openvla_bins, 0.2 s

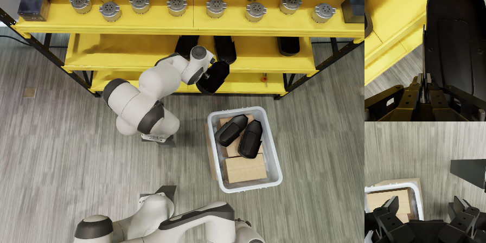R 217 462 854, 0 25 97, -100 2 0, 85. L 113 -288 1153, 12 6 99, 79 60 -13, 5. Camera 1648, 0 -23 -97

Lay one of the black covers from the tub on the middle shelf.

128 128 128 128 128 128 255 109 117 127 128 125 115 1
